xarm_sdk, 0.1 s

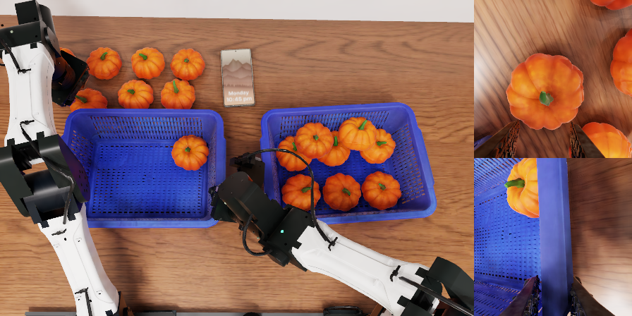R 266 64 96, 50 49 -71, 1 -82 -57, 17. L 496 389 96, 18 5 -98, 88 -46 14, 36. Camera 46 35 896, 35 -1 -94, 1 -100 1
right.set_servo_cartesian([266.4, 64.0, 95.9, -141.6, -24.4, -17.7])
right.set_gripper_position(161)
left.set_servo_cartesian([496.3, 389.2, 96.3, 172.0, -7.5, 63.3])
left.set_gripper_position(341)

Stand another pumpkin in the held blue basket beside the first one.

right.set_gripper_position(0)
left.set_servo_cartesian([496.9, 387.8, 94.2, 172.0, -7.3, 63.3])
left.set_gripper_position(340)
